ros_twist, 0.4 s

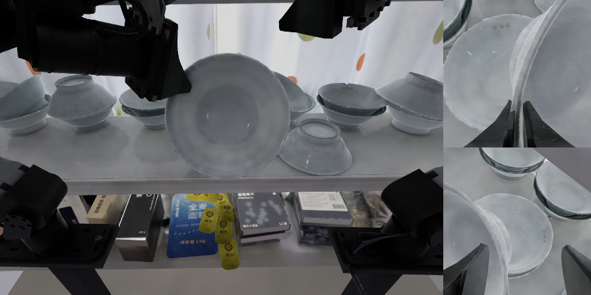R 109 -103 369, 70 70 -11, 71 -68 17, 51. L 123 61 271, 69 -65 -30, -72 -66 -21, 5. Camera -241 -10 408, 81 3 -59, 3 -100 -1

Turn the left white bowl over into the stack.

right_twist: {linear: {x: 0.017, y: -0.025, z: 0.042}, angular: {x: 0.62, y: 0.24, z: -0.31}}
right_gripper: {position: 0.060}
left_twist: {linear: {x: -0.014, y: 0.010, z: -0.060}, angular: {x: -0.44, y: 0.39, z: 0.40}}
left_gripper: {position: 0.000}
